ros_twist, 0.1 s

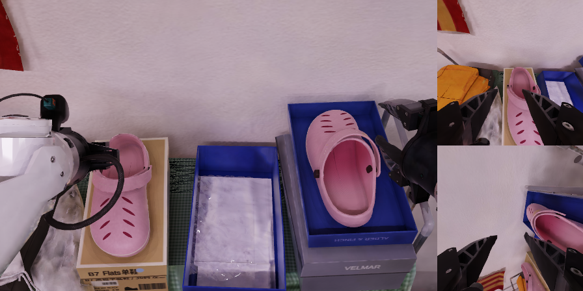R 650 -194 316, 88 29 -37, -36 -7 -93, 60. L 642 252 249, 65 0 -76, 2 -100 2, 55. Camera 177 40 861, 62 0 -78, 1 -100 0

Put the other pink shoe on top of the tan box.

right_twist: {linear: {x: 0.000, y: 0.000, z: 0.000}, angular: {x: 0.00, y: 0.00, z: 0.00}}
right_gripper: {position: 0.060}
left_twist: {linear: {x: -0.035, y: -0.006, z: 0.045}, angular: {x: 0.02, y: -0.10, z: -0.01}}
left_gripper: {position: 0.060}
